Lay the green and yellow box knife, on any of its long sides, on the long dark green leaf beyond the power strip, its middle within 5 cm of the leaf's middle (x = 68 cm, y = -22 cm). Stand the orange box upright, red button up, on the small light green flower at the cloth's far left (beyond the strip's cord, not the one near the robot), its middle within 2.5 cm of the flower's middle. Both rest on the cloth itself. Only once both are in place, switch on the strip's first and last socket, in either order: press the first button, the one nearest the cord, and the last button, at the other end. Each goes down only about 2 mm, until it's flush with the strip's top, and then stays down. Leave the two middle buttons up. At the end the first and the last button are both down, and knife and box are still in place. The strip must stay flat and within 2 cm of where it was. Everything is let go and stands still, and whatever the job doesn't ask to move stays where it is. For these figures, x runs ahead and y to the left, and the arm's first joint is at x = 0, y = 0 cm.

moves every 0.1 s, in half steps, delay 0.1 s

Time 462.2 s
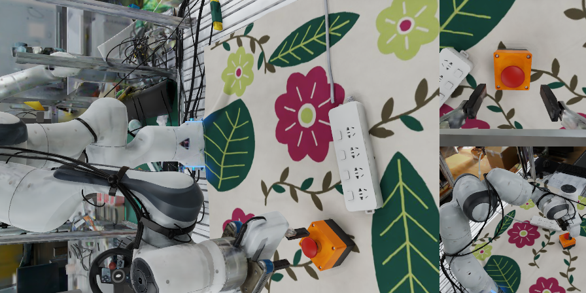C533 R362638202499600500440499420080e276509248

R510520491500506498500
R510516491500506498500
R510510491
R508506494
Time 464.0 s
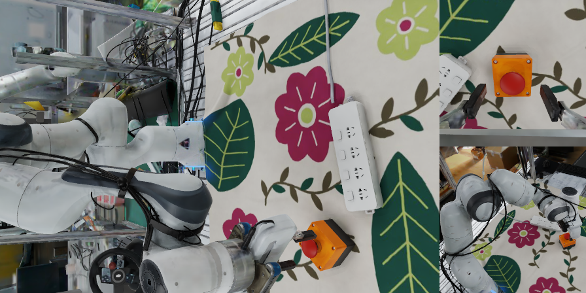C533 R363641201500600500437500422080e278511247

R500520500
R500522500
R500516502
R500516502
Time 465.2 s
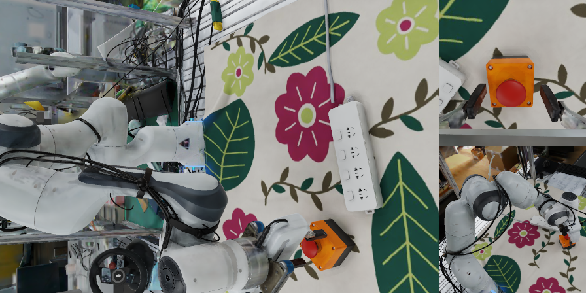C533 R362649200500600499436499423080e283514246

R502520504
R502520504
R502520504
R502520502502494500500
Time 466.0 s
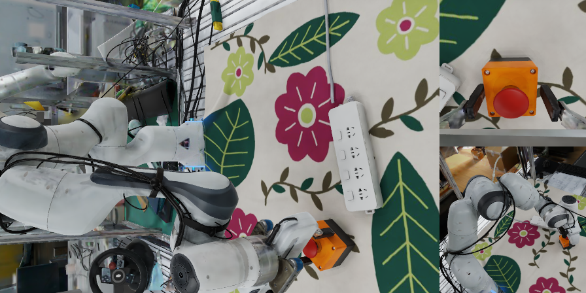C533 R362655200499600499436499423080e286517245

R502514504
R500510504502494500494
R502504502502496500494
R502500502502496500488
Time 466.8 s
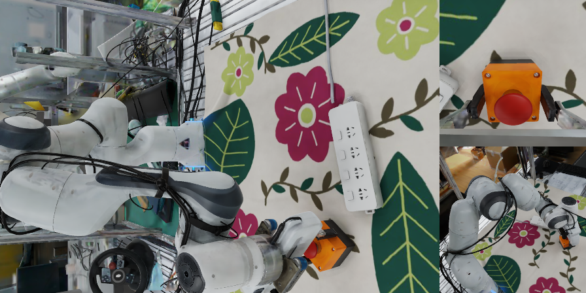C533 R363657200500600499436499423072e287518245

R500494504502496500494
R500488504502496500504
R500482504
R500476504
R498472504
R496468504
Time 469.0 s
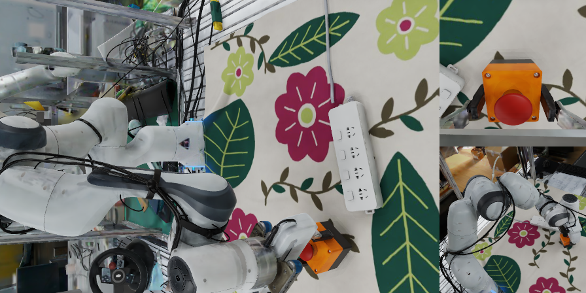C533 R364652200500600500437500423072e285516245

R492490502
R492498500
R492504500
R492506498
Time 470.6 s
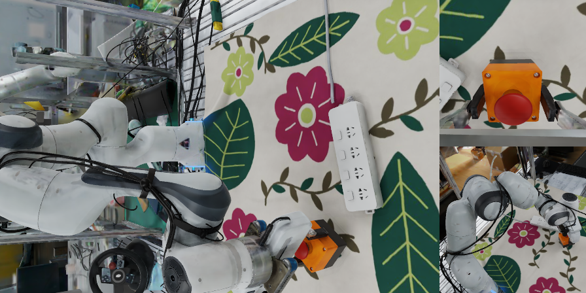C533 R362651201499600500438500422072e283515246

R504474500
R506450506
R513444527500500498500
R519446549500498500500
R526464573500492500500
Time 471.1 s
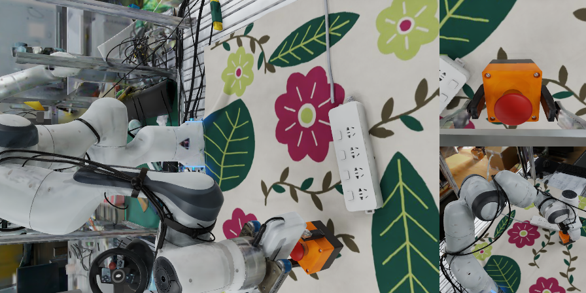C533 R364645202500600500439500421072e281513247

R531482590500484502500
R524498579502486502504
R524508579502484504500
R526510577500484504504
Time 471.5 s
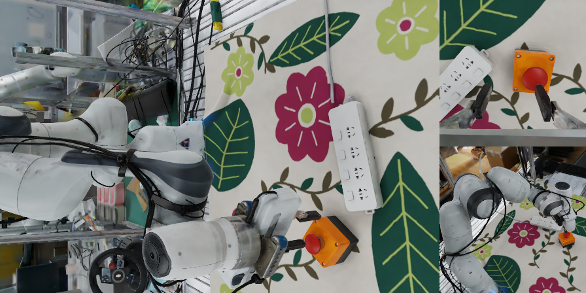C533 R369640213501600500446501416062e279511250

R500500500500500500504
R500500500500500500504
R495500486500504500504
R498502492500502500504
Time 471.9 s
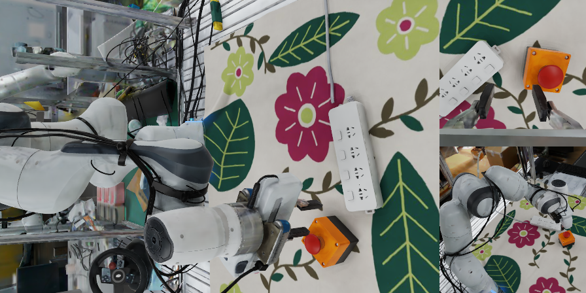C533 R370640217501600500449501414054e279511252

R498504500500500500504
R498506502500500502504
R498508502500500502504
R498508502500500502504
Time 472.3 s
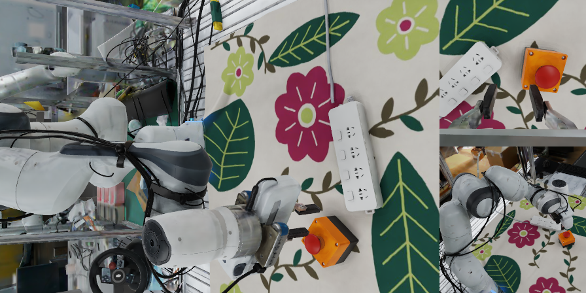C533 R370640217502600500448501414045e278510251

R498508502500500502504
R498506502500500502504
R500506502500500500504
R500506502500500500504
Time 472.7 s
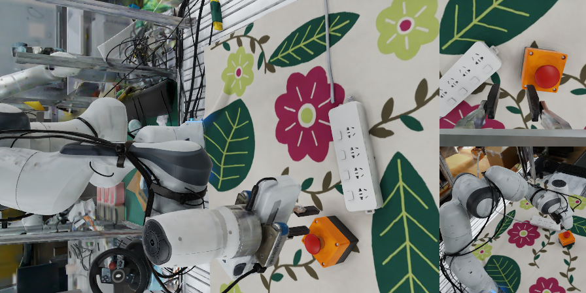C533 R370640217502600500449500414037e278510251

R500506502500500500504
R500506502500500500504
R502506502500500500504
R502504502500500500504
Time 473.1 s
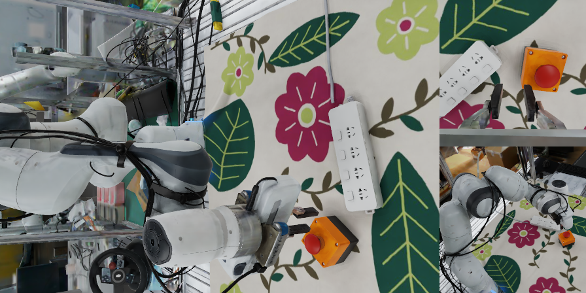C533 R370640217501600500449500414028e278510251

R504504502500500500504
R504504502500500500504
R504504502500500500504
R504504502500500500504
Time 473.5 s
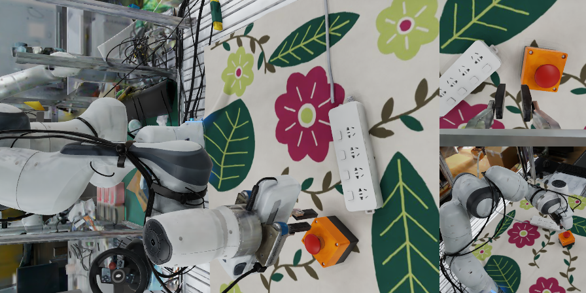C533 R370640217501600500449500414020e278510251

R504504502500500500504
R504504502500500500504
R504504500500500500504
R504504500500500500504
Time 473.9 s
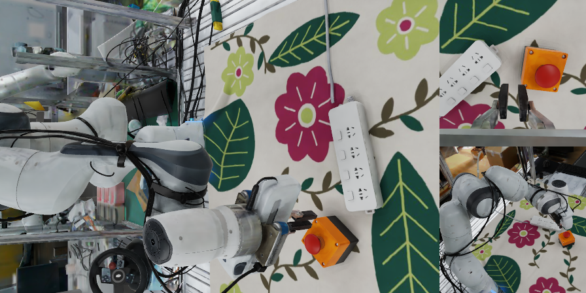C533 R370640217501600500449500414011e278510252

R502504500500500500504
R502504500500500500504
R502504500500500500504
R502504500500500500504
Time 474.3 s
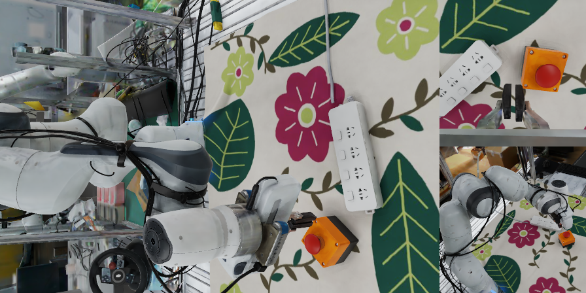C533 R370640217501600500449500414002e278510252

R502504498500500500504
R502504498
R502504498
R495496476500506500540
R486486455502512502540
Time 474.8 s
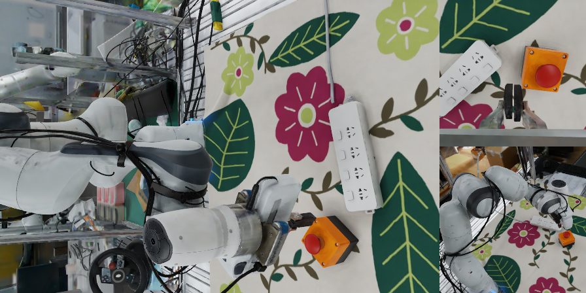C533 R370640217501600500449500414006e278510251

R481482437502516502540
R478478433502516502540
R483478449502514502534
R486482463504512502517
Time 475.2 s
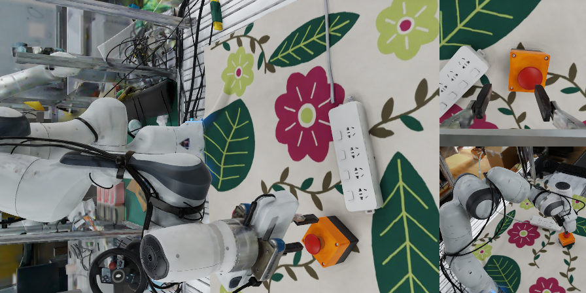C533 R367640209501600499444499417069e278510250

R491488472504510502500
R491492476504510502500
R493494478504510502500
R495496486504508502500
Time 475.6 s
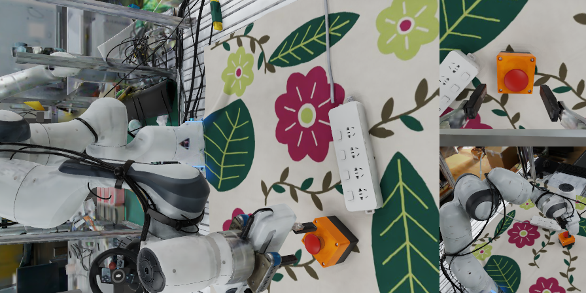C533 R365639204501600498441499419079e277510249

R500502492504508502500
R502508496504508502500
R502514498504508502500
R502518498504508502500
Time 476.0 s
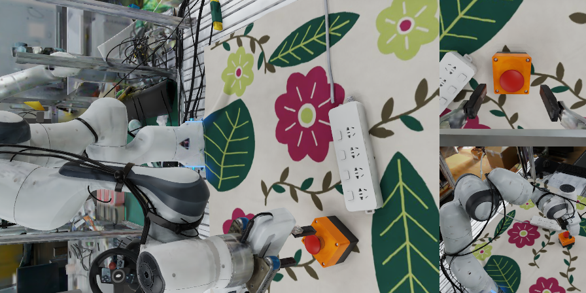C533 R364639203500600498440499420079e278510248

R504514498504508502500
R506508498504508500500
R510504497504506500500
R510500497504506498500
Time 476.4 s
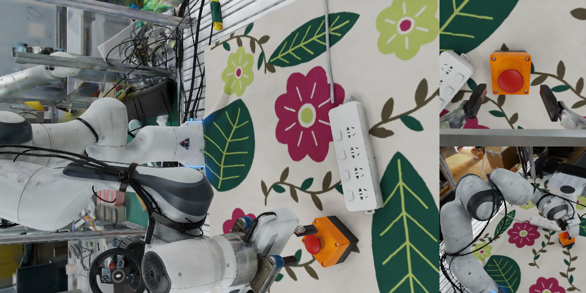C533 R363641203499600499439498421079e278511248

R510500497504506498500
R510500497504506498500
R510500497504506498500
R510500497504506498500
R510500495
R508500496
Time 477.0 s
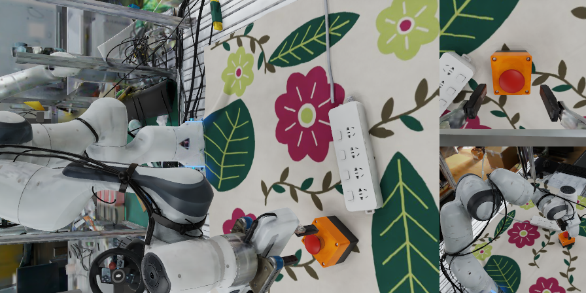C533 R364641203499600500438499422079e279511248

R506502496
hold
hold
hold
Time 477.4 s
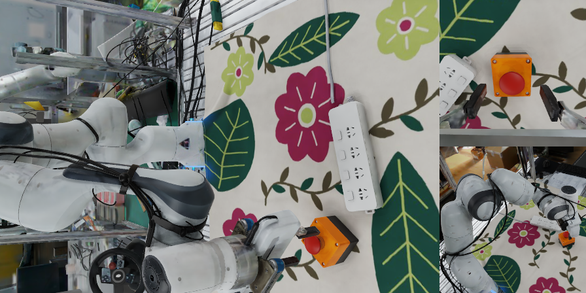C533 R365641203500600500437500422079e279511248

hold
hold
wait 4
R498504502
R498510502
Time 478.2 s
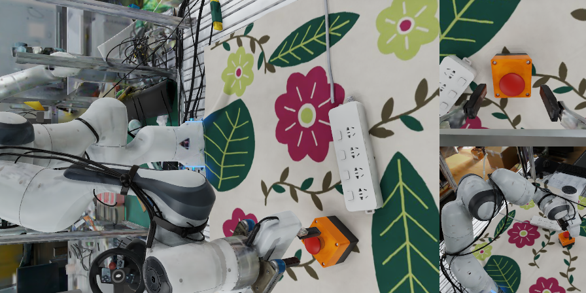C533 R365642203500600500437500422079e279512248

R498516502
R500520502
R500522500
R504518500
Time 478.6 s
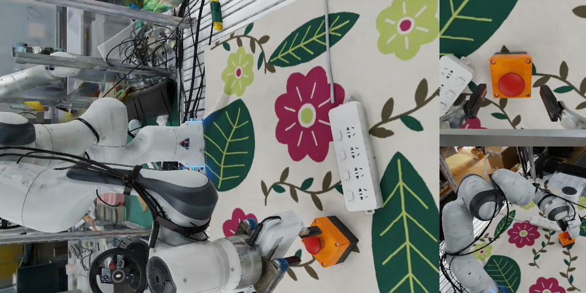C533 R364643203499600501437500423079e280512247

R506516500
R508518498498496496500
R508520498498496496500
R508522498498496496500
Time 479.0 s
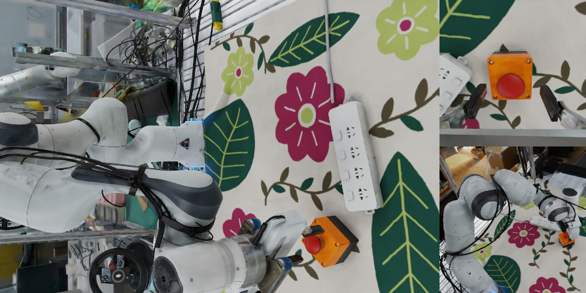C533 R364646203497600501437499423079e282513247

R508524500498496496500
R508520500500496494500
R510520497500496494500
R508520498498498494500
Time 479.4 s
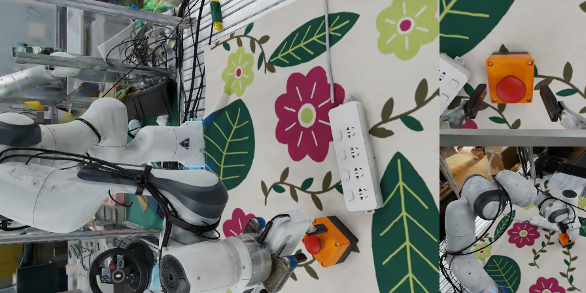C533 R364649203497600501437499422079e283514247

R508520496498498494500
R508522498
R508522500
R508522500
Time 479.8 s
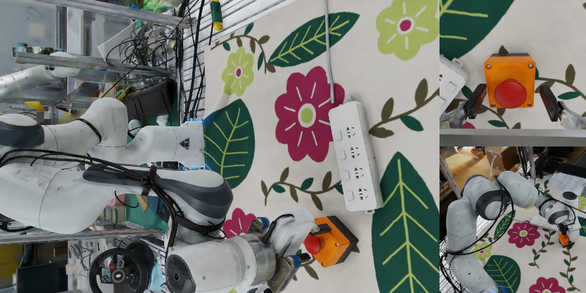C533 R364651203498600501437500422079e285516246

R508522498
R508522498
R508520498
R508520498
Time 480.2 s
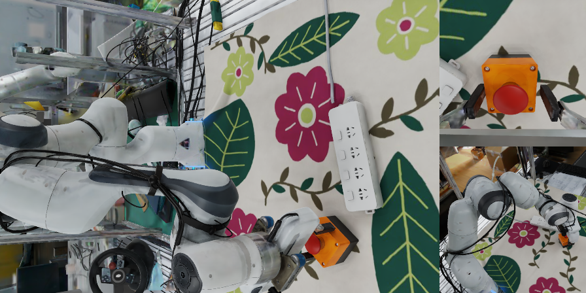C533 R364654203498600501437500422079e286517246

R508520498
R508516498
R508512498498498496491
R508506498498498496491
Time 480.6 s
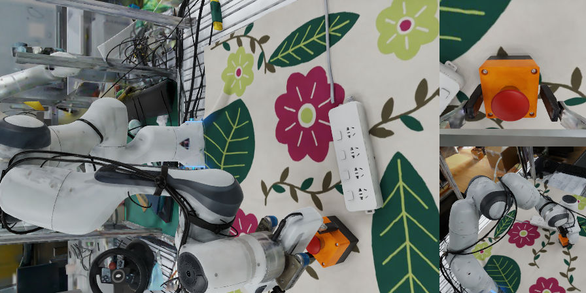C533 R363657203497600501437499422077e287518245

R508504498498498496482
R508502498498498496482
R508502498498498496482
R508502498498498496491
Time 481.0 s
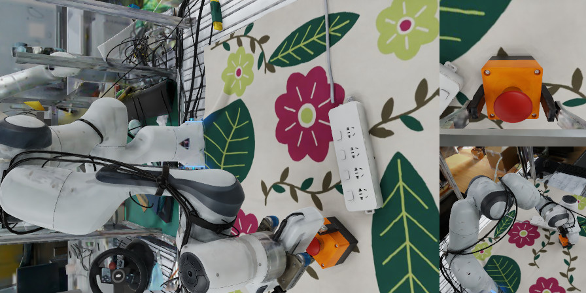C533 R364657203497600501437499422072e288518245

R508502498498498496491
R506496500498498496491
R506490500
R504484500
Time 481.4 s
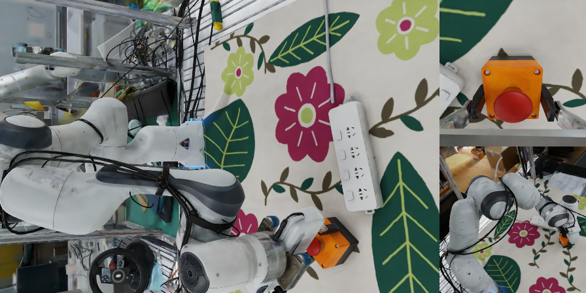C533 R364657203498600501437500422072e288518245

R504480500
R502476500
R500472500
R498468500
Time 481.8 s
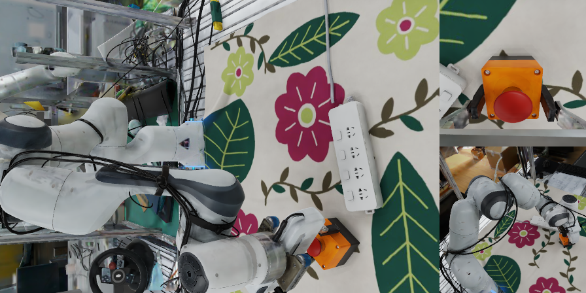C533 R365656203499600501437500422072e288518245

R496464502
R492460502
R490464503
R488470505
